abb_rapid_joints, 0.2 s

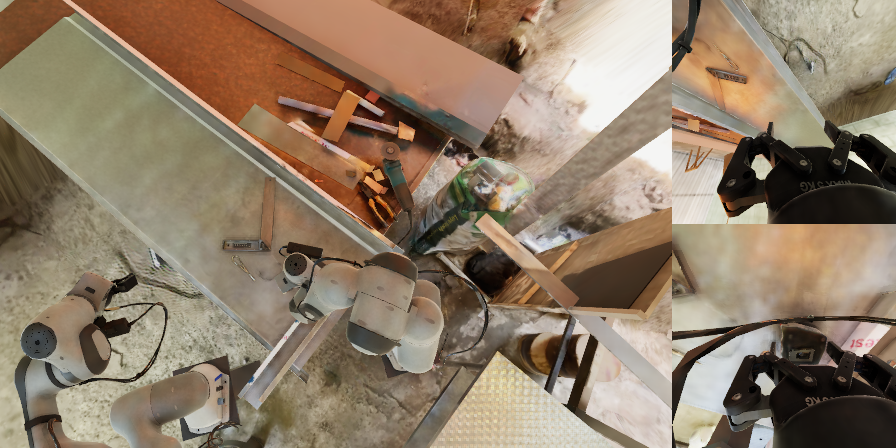R joints 64 11 -14 -156 11 167 -111, 261 -75 14, 0 0 -100, -47 -88 1, 88. L joints 2 -63 8 -161 4 127 7, 351 421 390, 48 0 -88, 1 100 0, 88. Camera 51 -142 1450, 26 -7 -96, -27 -96 0
T_ROB_R: MoveAbsJ [64.2,11.4,-13.6,-156.0,11.1,167.0,-110.8], vmax, fine, tool0;
T_ROB_R: g_MoveTo 87.6;
T_ROB_L: MoveAbsJ [2.2,-62.9,7.8,-161.5,4.2,126.7,7.3], vmax, fine, tool0;
T_ROB_L: g_MoveTo 87.6;

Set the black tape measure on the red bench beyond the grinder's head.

T_ROB_R: MoveAbsJ [64.3,11.5,-13.6,-156.0,11.2,167.0,-110.5], vmax, fine, tool0;
T_ROB_R: g_MoveTo 47.6;
T_ROB_L: g_MoveTo 47.6;
